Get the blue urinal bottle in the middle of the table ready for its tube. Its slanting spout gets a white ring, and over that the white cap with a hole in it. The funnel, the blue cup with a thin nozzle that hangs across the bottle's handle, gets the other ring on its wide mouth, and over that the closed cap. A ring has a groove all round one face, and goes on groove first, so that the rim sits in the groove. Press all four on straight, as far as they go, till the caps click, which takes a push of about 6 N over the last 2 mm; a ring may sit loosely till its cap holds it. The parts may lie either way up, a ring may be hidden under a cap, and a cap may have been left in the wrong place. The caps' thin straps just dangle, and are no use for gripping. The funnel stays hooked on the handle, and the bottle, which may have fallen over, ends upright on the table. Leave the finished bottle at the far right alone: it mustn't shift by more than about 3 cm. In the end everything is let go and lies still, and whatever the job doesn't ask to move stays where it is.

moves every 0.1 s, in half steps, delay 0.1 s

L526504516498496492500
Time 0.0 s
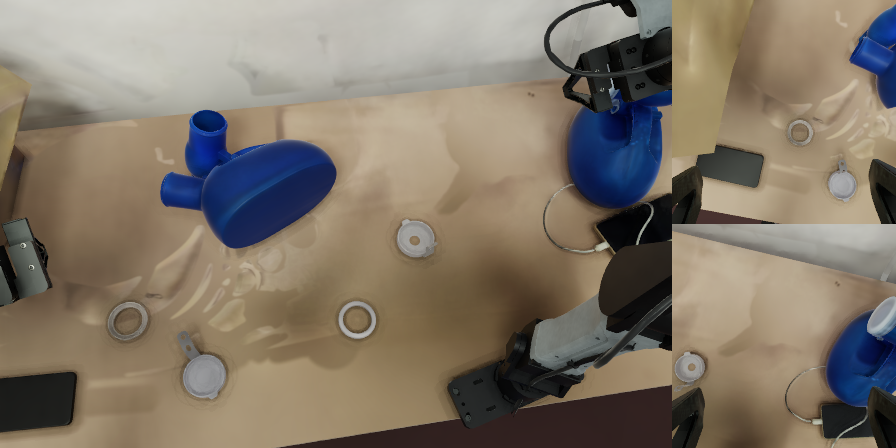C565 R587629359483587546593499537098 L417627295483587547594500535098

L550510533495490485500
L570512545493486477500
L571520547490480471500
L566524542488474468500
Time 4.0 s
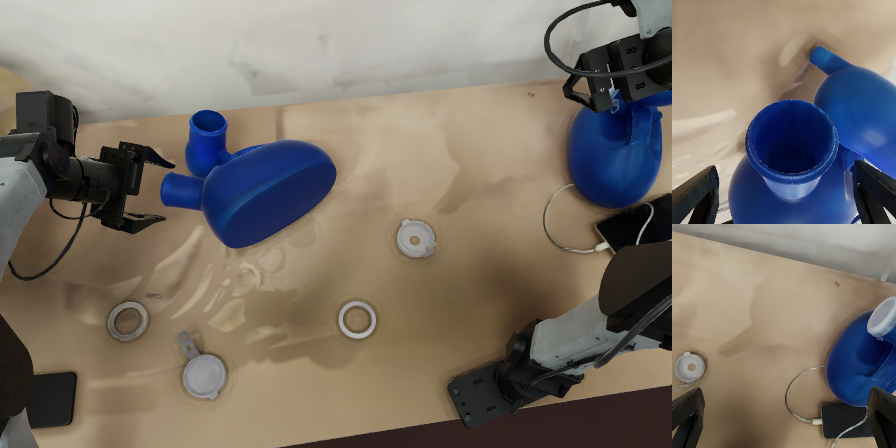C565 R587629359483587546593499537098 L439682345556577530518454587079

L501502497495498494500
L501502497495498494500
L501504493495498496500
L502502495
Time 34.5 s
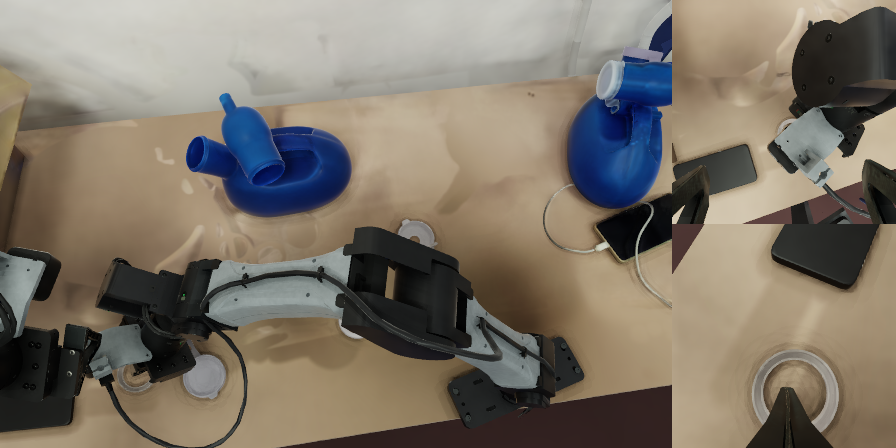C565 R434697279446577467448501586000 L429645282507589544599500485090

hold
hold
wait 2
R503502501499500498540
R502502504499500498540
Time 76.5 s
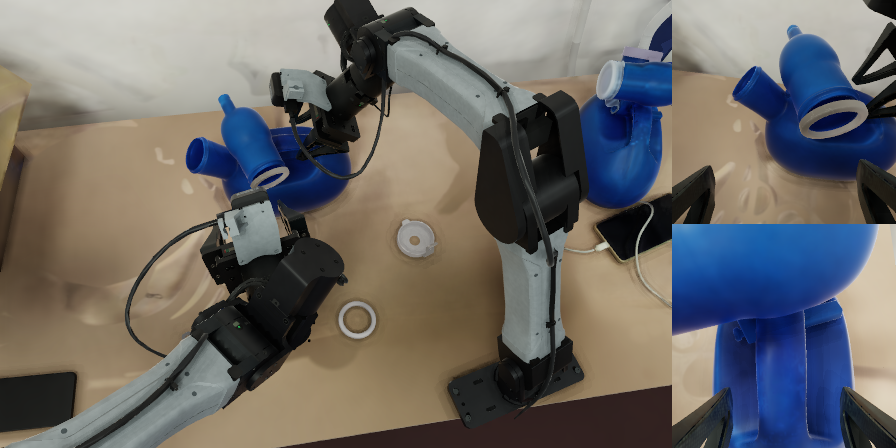C565 R490672364436576488481500598065 L474658324471537588594495534083

R526428494 L435498439465520502500
R530428494 L434498437463522503500
R531428491 L432500433462522504500
R529434490497498495500 L434506433461522507500
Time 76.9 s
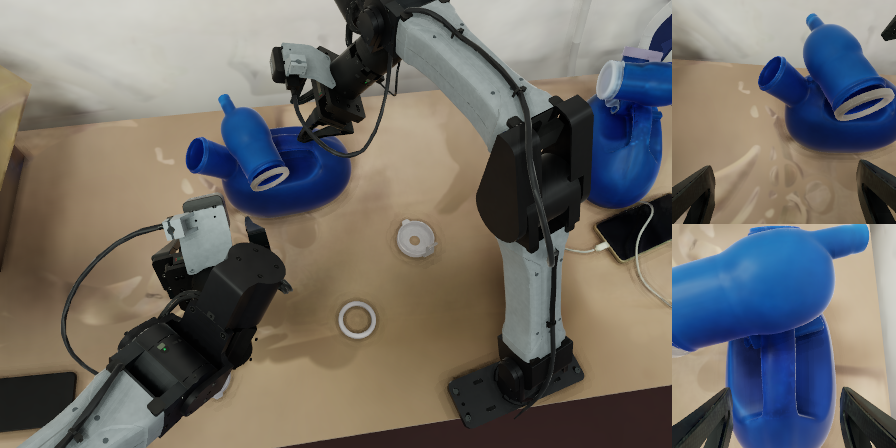C565 R491660365436576489482499598065 L465653316480549585597496525083

R534462460496494493500 L435508430461524507505
R539496431495490489500 L436510427459526507505
R544516415494488488500 L437510429461524507500
R540508410503486492500 L441506429462524504500
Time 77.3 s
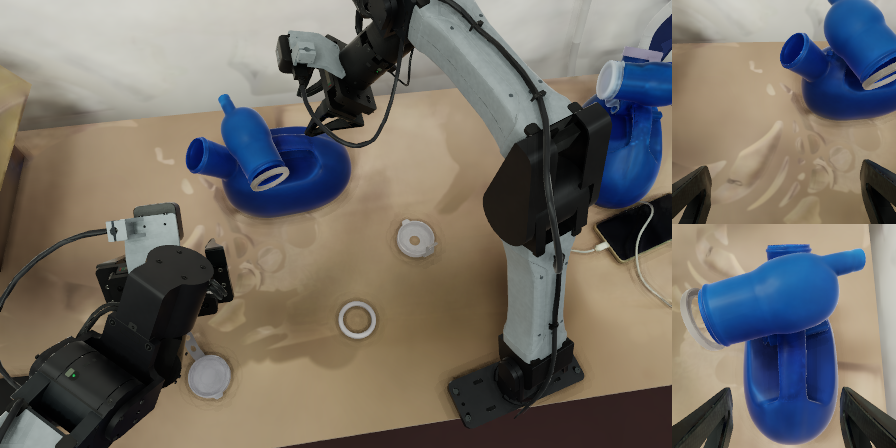C565 R495654360437576487480501598065 L454651308487561578599500516088

R532504412510484493500 L447502431463526503500
R525512413514482493500 L447492431465526502500
R518512444514486493500 L465492444473522500500
R518522448514486493505 L466490443473522500500
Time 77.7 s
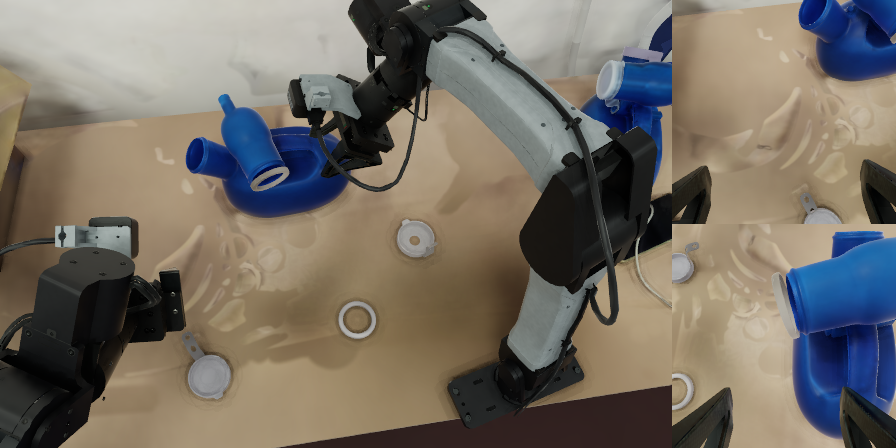C565 R499655344440578481474503596065 L444650300493573568600503507088

R517528444514484493505 L463492440470524499500
R521534427513482491500 L449488436470522499500
R517520444514484493500 L465488444477520498500
R512522449516484492500 L472488440477524498500
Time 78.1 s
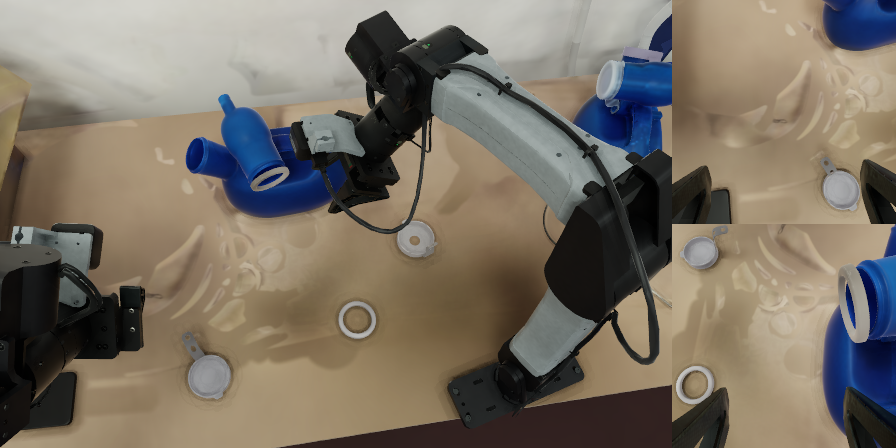C565 R501659333444580478467502594069 L436647293498580559600503500088

R509530446515482490500 L467490436472526498500
R508544428514478488500 L454484431470524498500
R509532448512484489500 L471490443476522497500
R503532453515482490505 L495502460482520496500
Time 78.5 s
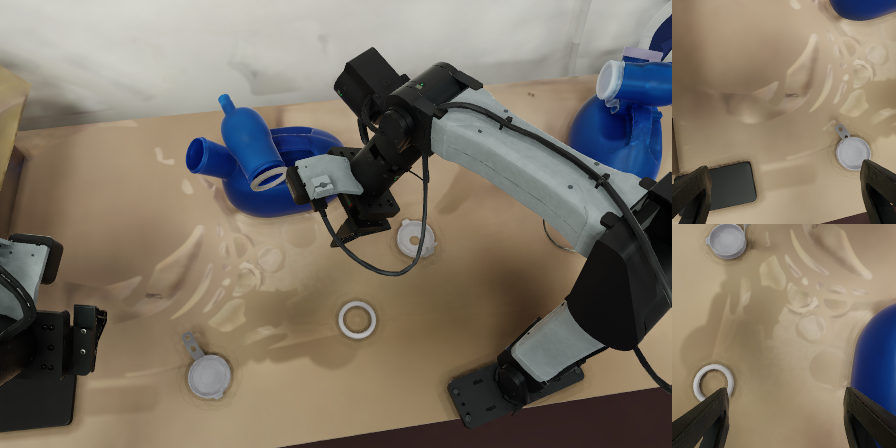C565 R501664322448582476458500591069 L428644287501586551600503493088

R494538454517480489505 L511510470487516496500
R489552438518476486500 L511506481491508496500
R493540454514482488500 L507502487494504496500
R485538467515484490500 L504500491
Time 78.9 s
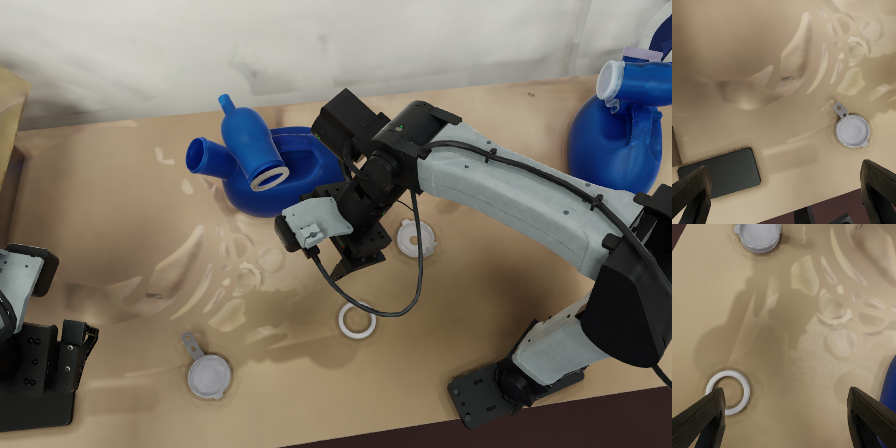C565 R499669311455585473446498584073 L428645283505589546599502486088

R474540471517484489500 L504498494
R466554459515480486500 L504498494
R475550468511484486500 L503498496
R470556477512488483505
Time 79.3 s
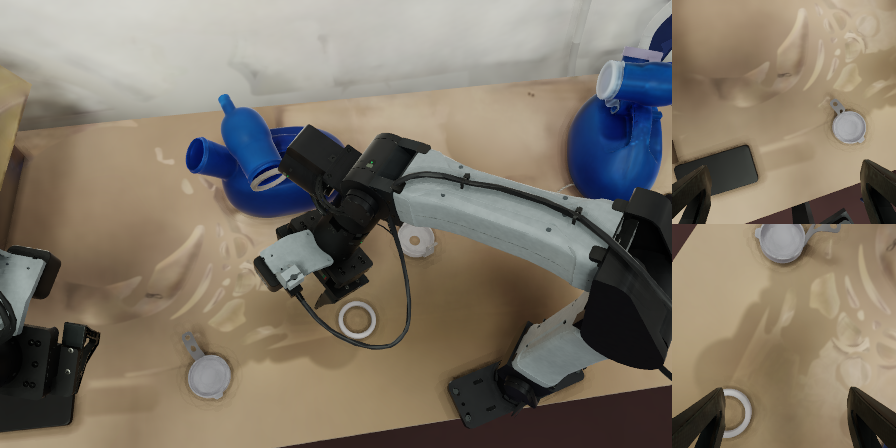C565 R493673304460588473436495577073 L429645282507589544599500485088

R463554481512486485505
R449558474514482484500
R458542483512486489500
R453534488514488493500
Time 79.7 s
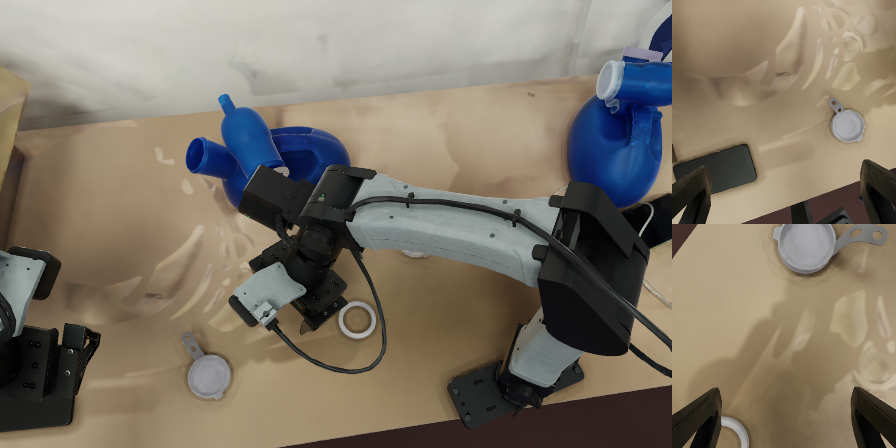C565 R487682297469591471429498570078 L429644282507590544599500484088

R448534486516486492500
R435540482515484490500
R452538484512486489500
R456538484512488489500
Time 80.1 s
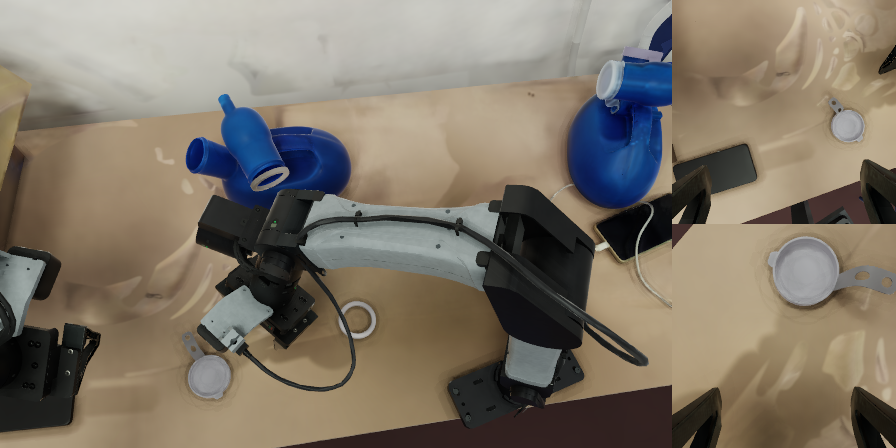C565 R477686292474592472422498563078 L429644282507590544599500484088

R453536483512488489500
R442538478514486488500
R460538478512488487500
R473536482511490486506
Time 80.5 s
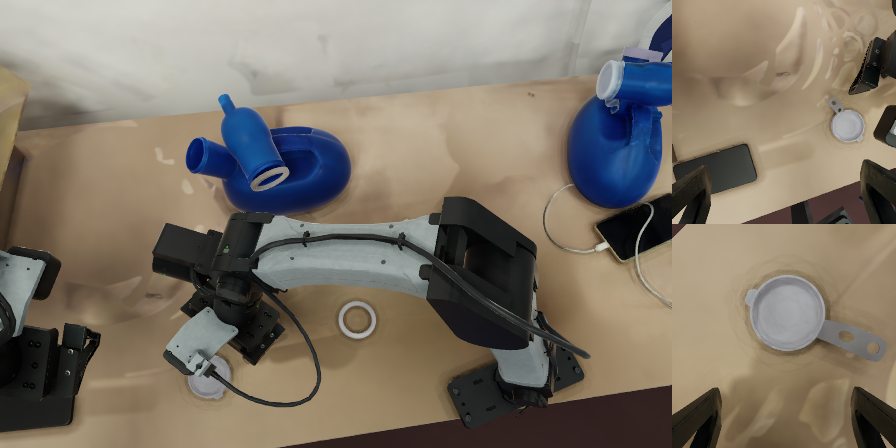C565 R466690287477594473417496556078 L429644282507590544599500484088

R484530490511492486506
R480526492510494488500
R488526490510494488500
R494526492510494488500
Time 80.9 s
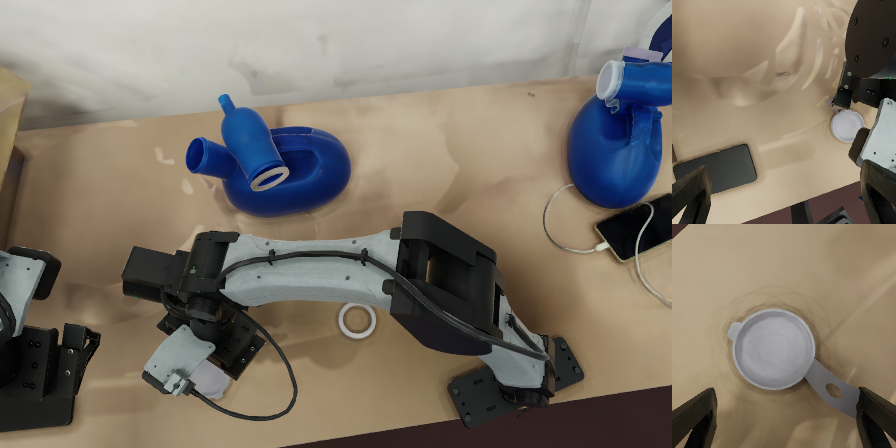C565 R460693284480595474415497552083 L429644282507590544599500484088

R496524497508496489500
R497524499508496489500
R500522500508498489500
R499522498508496489500
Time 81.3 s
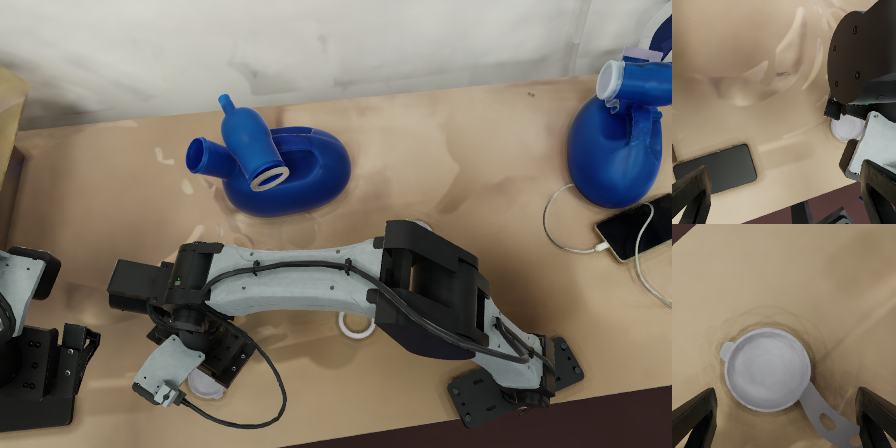C565 R458695281482595474414497550083 L429644282507590544599500484088

R499522498508496489500
R503522501508498489500
R510520506508498489500
R513518509508500489500
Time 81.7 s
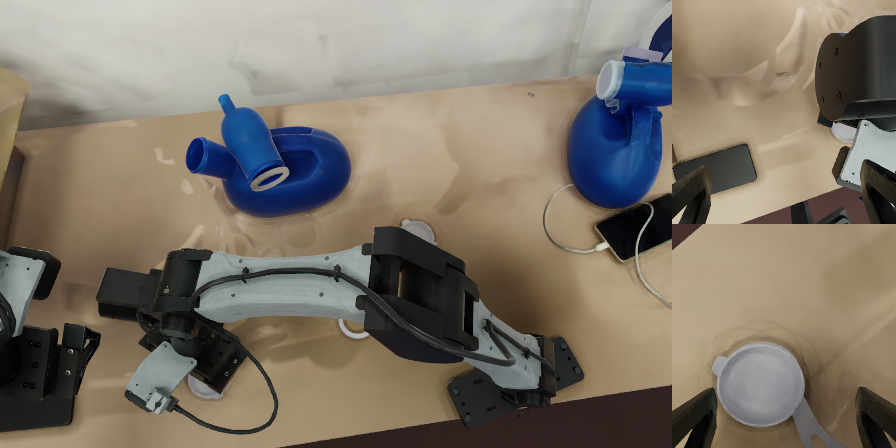C565 R456695280483595475413497549083 L429644282507590544599500485088

R512516510506500490500
R509516509507500492500
R511518508507500492500
R511516508505500493500
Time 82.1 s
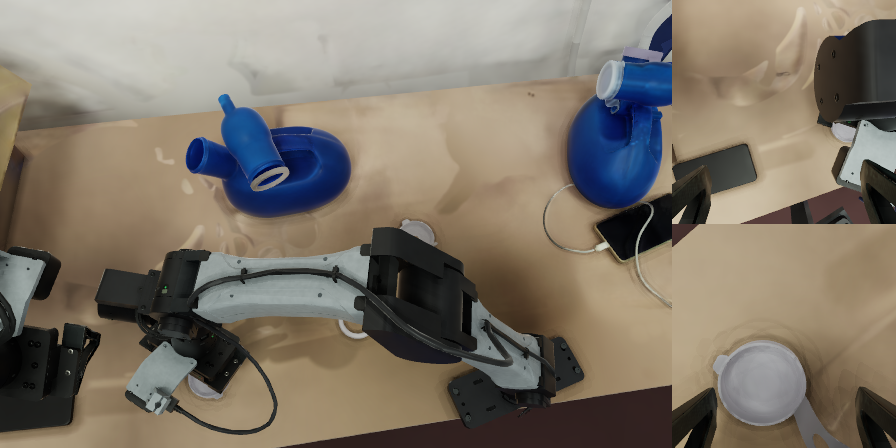C565 R456696280484596476413498549083 L429644282507590544599500485088

R509510504504500494500
R505506502
hold
hold
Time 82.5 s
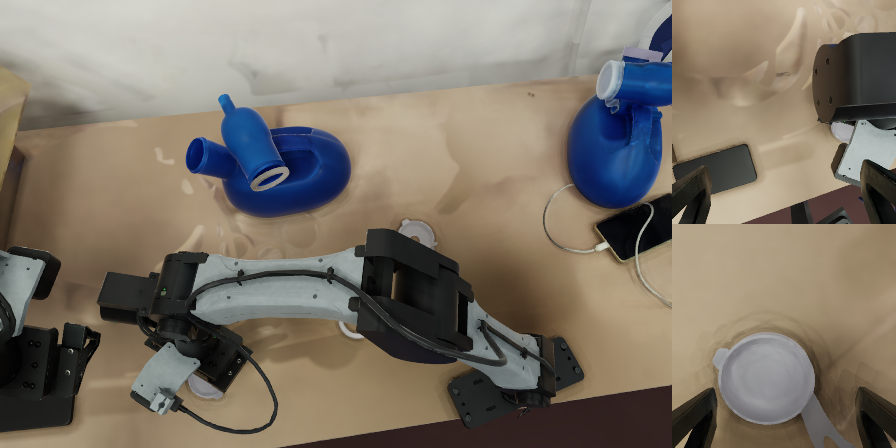C565 R458698281488597478413500549083 L429644282507589544599500485088

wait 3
R509504491
R520510481
R518518482
R511512486
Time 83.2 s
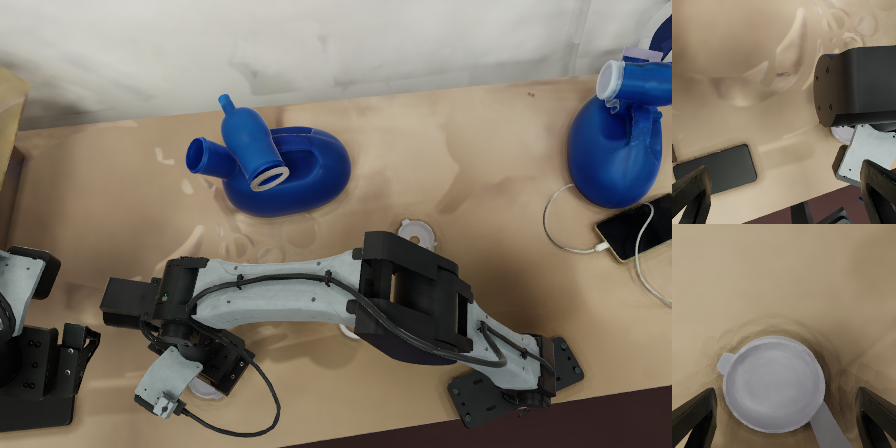C565 R460701280490597477413503548083 L429644282507589544599500485088

R493500495500500509500
R492502497500502509500
R496508497501502506500
R501512497
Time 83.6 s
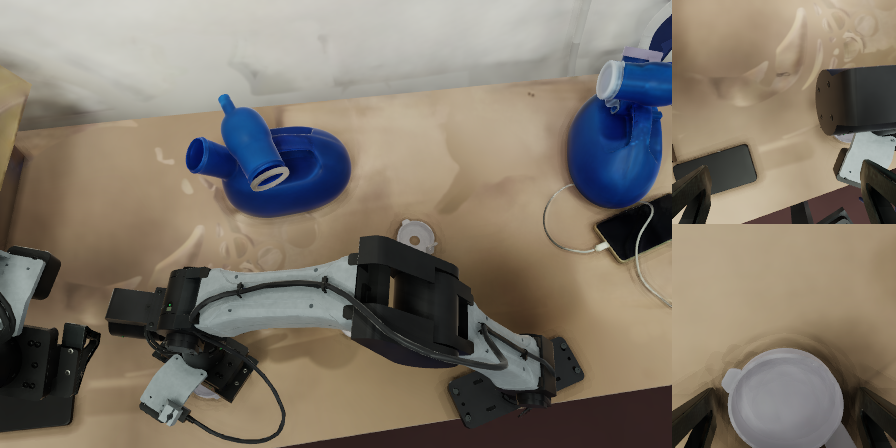C565 R459703278489597478412501548083 L429644282507589544599500485088

R504516498
R508518498
R511516499
R513518500
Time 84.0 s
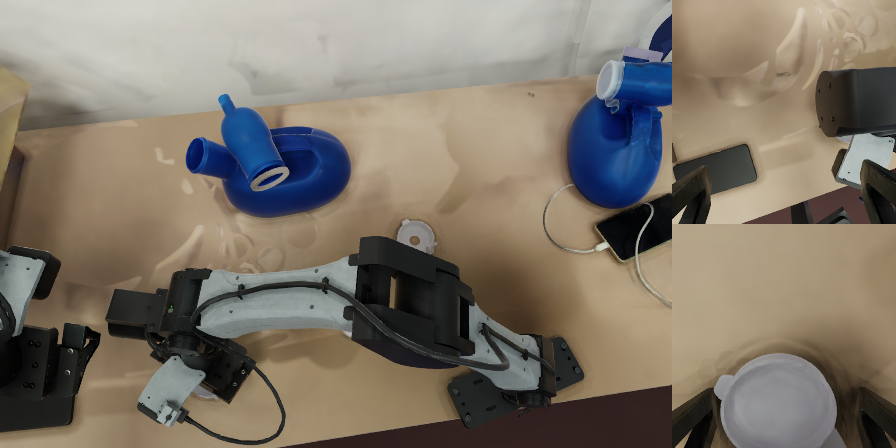C565 R458703278487597478413499548083 L429644282507589544599500485088

R513518500
R513518500
R513518500499500498460
R513518498499500498460
